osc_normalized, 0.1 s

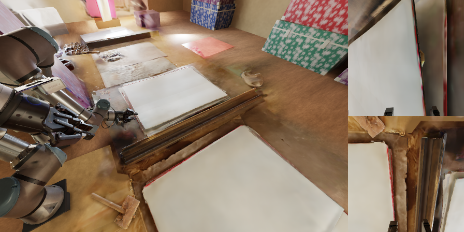R 373 -273 523, 47 2 -88, -1 100 1, 30. L 557 159 49, 85 0 -52, -52 0 -85, 45. Camera 492 -586 845, 33 56 -76, 87 -50 1

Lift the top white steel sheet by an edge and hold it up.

[0.000, 0.000, 0.000, 0.000, 0.000, 0.000, 0.32, 0.000, 0.000, 0.000, 0.000, 0.000, 0.000, -0.02]
